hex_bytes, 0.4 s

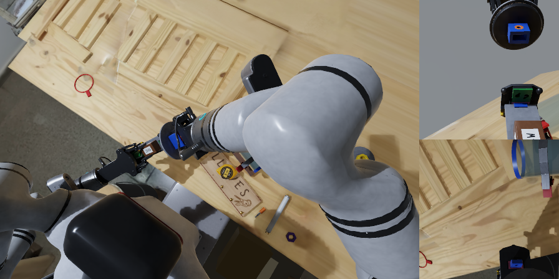R -99 422 91, -49 86 14, 46 39 -80, 32. L -243 576 86, 87 4 50, 45 39 -80, 30. Camera 763, -10 97 20, 99 10 0

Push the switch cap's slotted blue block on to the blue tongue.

8F07FE91080D80C80DFFF800800800800800800FFF
